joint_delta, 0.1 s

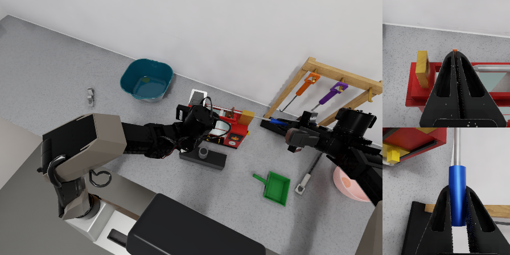R joints 8 118 -95 14 43 -92, 483 -144 209, 37 78 -50, 70 12 71, 15. L joints -44 110 -68 -21 47 -22, 439 110 221, 93 14 -34, 15 -99 0, 4. Camera 128 4 727, 38 18 -91, 42 -91 0

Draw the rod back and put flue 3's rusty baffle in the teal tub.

R498499502500495498485 L500500500500500500496
